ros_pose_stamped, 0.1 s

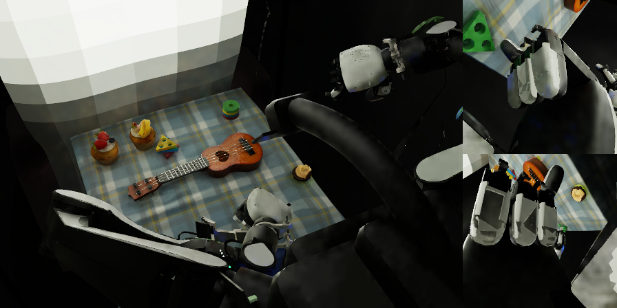R 414 -367 153, 1 0 -100, -45 -90 -1, 58, tips 40 116 72, 44 36 85, 26 79 3, 39 82 -12, 57 74 -22. L 219 -16 29, 5 -3 -100, 75 -66 6, 52, tips 22 -111 82, 23 -38 89, 19 -76 14, 35 -75 4, 52 -75 -7. Camera -245 248 857, 62 -29 -73, -42 -91 0
right_pose: {position: {x: 0.4135, y: -0.3673, z: 0.1534}, orientation: {x: -0.973, y: 0.229, z: -0.003, w: 0.002}}
right_gripper: {position: 0.0581}
right_thumb: {thumb_x: 0.0396, thumb_y: 0.1162, thumb_z: 0.0717}
right_index: {index_x: 0.0440, index_y: 0.0364, index_z: 0.0855}
right_middle: {middle_x: 0.0259, middle_y: 0.0794, middle_z: 0.0034}
right_ring: {ring_x: 0.0391, ring_y: 0.0819, ring_z: -0.0121}
right_little: {little_x: 0.0566, little_y: 0.0736, little_z: -0.0216}
left_pose: {position: {x: 0.2190, y: -0.0162, z: 0.0294}, orientation: {x: 0.911, y: 0.412, z: 0.018, w: 0.025}}
left_gripper: {position: 0.0520}
left_thumb: {thumb_x: 0.0217, thumb_y: -0.1113, thumb_z: 0.0823}
left_index: {index_x: 0.0228, index_y: -0.0377, index_z: 0.0885}
left_middle: {middle_x: 0.0187, middle_y: -0.0760, middle_z: 0.0142}
left_ring: {ring_x: 0.0351, ring_y: -0.0754, ring_z: 0.0036}
left_little: {little_x: 0.0519, little_y: -0.0749, little_z: -0.0069}

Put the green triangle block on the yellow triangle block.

right_pose: {position: {x: 0.4135, y: -0.3675, z: 0.1535}, orientation: {x: -0.973, y: 0.230, z: -0.003, w: 0.002}}
right_gripper: {position: 0.0606}
right_thumb: {thumb_x: 0.0397, thumb_y: 0.1158, thumb_z: 0.0717}
right_index: {index_x: 0.0441, index_y: 0.0367, index_z: 0.0854}
left_pose: {position: {x: 0.2202, y: -0.0151, z: 0.0280}, orientation: {x: 0.890, y: 0.456, z: 0.019, w: 0.023}}
left_gripper: {position: 0.0580}
left_thumb: {thumb_x: 0.0217, thumb_y: -0.1111, thumb_z: 0.0822}
left_index: {index_x: 0.0228, index_y: -0.0379, index_z: 0.0885}
